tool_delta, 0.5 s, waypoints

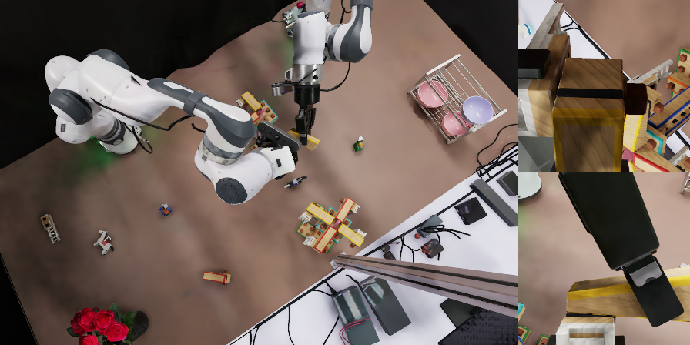R 81 879 298, 42 72 56, 82 -4 -57, 32. L 142 882 311, 2 60 -80, 42 72 55, 32. Camera 1329, 0 97 23, 100 0 0

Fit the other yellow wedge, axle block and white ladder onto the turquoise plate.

R499500502500500500517 L499500500500500501468
